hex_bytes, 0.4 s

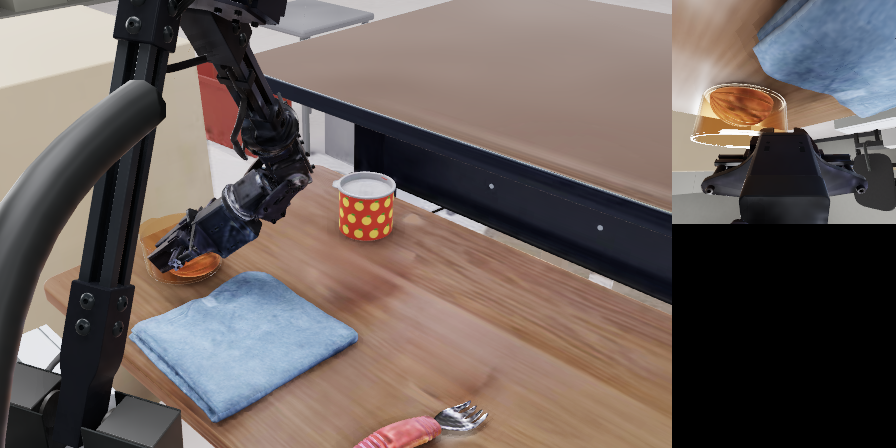R -169 377 602, -79 61 6, -7 1 -100, 20. Camera 418, 0 50 87, 100 0 0

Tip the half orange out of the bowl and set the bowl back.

7FB7F580280A80A7BFFFF
